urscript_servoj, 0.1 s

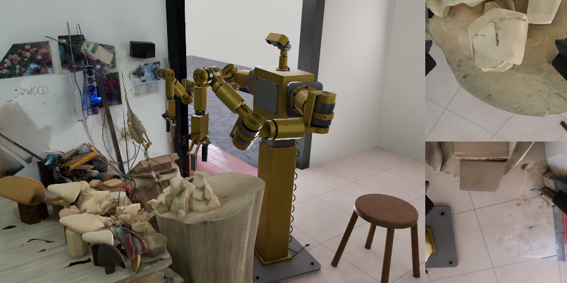R joints -47 40 86 -100 58 134 28, 437 -459 86, 3 1 -100, 2 -100 -1, 91. L joints -5 71 -31 -65 -77 122 -16, 506 327 212, 3 1 -100, -68 -73 -3, 91. Camera 939 1677 841, -32 -88 -34, -94 34 0
servoj([-0.8263, 0.7048, 1.4976, -1.7492, 1.0038, 2.3443, 0.4878]) # right
rq_move(0) # right
servoj([-0.0903, 1.2445, -0.5365, -1.1387, -1.3504, 2.1329, -0.2843]) # left
rq_move(1) # left

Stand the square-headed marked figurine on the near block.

servoj([-0.0051, 1.2265, -0.5243, -1.1803, -1.3201, 2.0798, -0.2853]) # left
